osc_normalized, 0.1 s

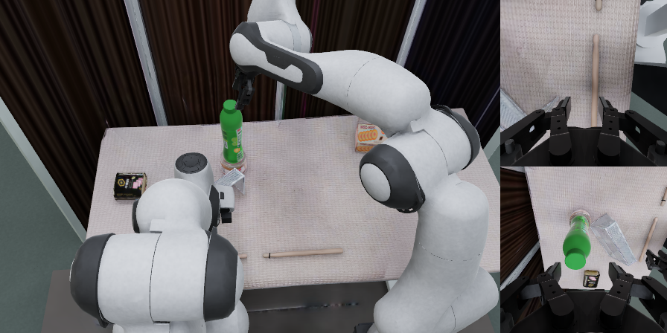R 594 99 354, 0 28 -96, -100 -2 0, 68. L 312 216 117, -1 -1 -100, -100 1 1, 40. Camera -263 142 1229, 58 -5 -81, -9 -100 0

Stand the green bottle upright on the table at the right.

[-0.002, -0.001, 0.003, 0.000, 0.000, 0.000, -0.60, 0.000, 0.000, 0.000, 0.000, 0.000, 0.000, 0.06]
